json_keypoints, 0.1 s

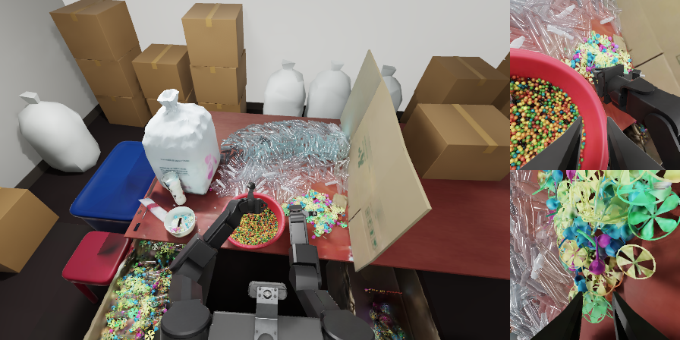R 657 -162 59, 66 -9 -74, -75 -13 -65, 28. L 565 18 249, 48 -66 -58, -41 -75 52, 23. Camera -87 17 1206, 67 4 -74, 6 -100 0
{"right": {"points": [577.3, -150.6, 148.2, 674.7, -158.4, 74.5, 639.0, -164.7, 43.5]}, "left": {"points": [507.6, 97.1, 317.7, 555.9, 1.3, 259.7, 573.8, 33.7, 237.3]}}

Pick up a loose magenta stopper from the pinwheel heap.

{"right": {"points": [584.3, -154.7, 143.0, 680.5, -164.5, 68.2, 645.3, -170.6, 38.2]}, "left": {"points": [507.6, 97.4, 317.8, 555.8, 1.3, 260.1, 574.1, 34.3, 237.2]}}
